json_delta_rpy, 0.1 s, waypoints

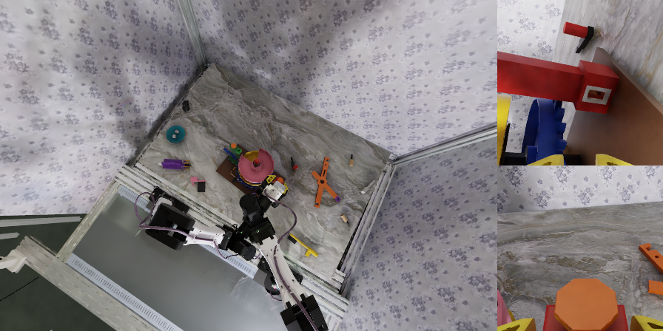R 320 -94 196, 96 -13 -26, -14 -99 -1, 42. L 190 -94 78, 96 -17 -22, -26 -27 -93, 13. Camera 168 -44 942, 20 11 -97, 50 -87 0

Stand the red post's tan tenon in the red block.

{"right": {"position": {"x": -0.7, "y": -1.7, "z": 4.3}, "rotation": {"roll": 0.2, "pitch": -0.7, "yaw": -0.2}}, "left": {"position": {"x": -0.2, "y": -0.6, "z": 0.4}, "rotation": {"roll": -0.3, "pitch": 0.1, "yaw": 0.8}, "grip": 0.13}}
